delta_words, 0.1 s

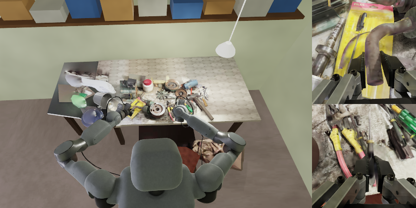R 174 1213 764, 8 85 52, 99 0 -15, 11. L -191 1246 797, 30 71 64, 91 0 -42, 21. Camera 1294, 0 82 57, 100 0 0

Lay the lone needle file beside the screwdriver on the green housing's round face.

R left 17 up 2 near 1 tipaway 0 close 11 L right 0 close 21
